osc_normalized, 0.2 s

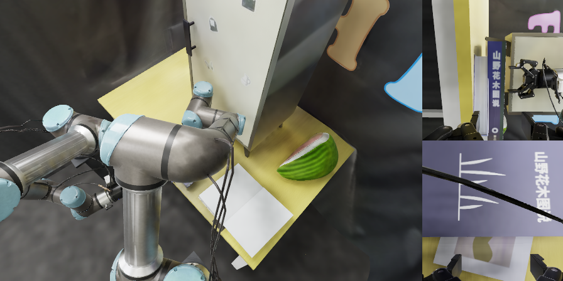R 418 59 96, -14 0 -99, -1 100 0, 88. L 126 92 50, 98 -20 0, 0 0 100, 58. Camera 63 -415 1064, 35 38 -86, 73 -68 0

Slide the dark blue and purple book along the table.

[0.006, 0.009, -0.166, 0.000, -0.003, 0.000, -1.00, -0.003, -0.001, 0.000, 0.000, 0.000, 0.000, -0.31]
